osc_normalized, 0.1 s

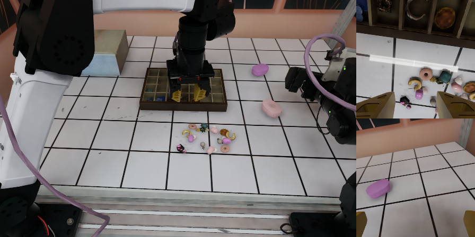R 362 -337 101, 97 -11 -22, -13 -98 -11, 93. L 287 -2 88, -3 4 -100, 15 -99 -5, 34. Camera -151 4 468, 69 3 -72, 3 -100 -1

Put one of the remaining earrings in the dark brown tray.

[0.000, 0.000, 0.000, 0.000, 0.000, 0.000, -1.00, -0.068, 0.009, 0.003, -0.009, -0.005, 0.070, 0.28]
